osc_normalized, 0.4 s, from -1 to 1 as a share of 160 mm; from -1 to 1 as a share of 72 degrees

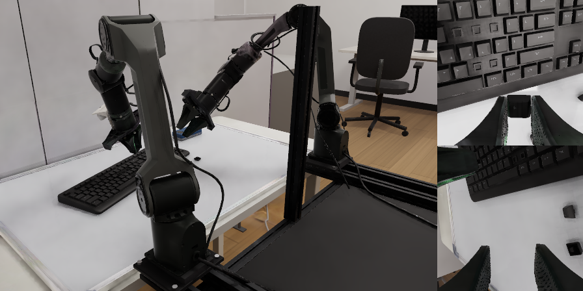R 298 -14 145, 13 77 -63, -1 -63 -77, 30. L 364 113 111, 11 -35 -93, 17 -91 37, 15. Camera -427 667 480, 61 -70 -36, -75 -66 0

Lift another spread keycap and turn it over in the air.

[-0.081, 0.056, -0.119, -0.150, -0.151, 0.016, 0.37, 0.085, 0.074, -0.171, 0.172, 0.049, 0.054, 0.83]
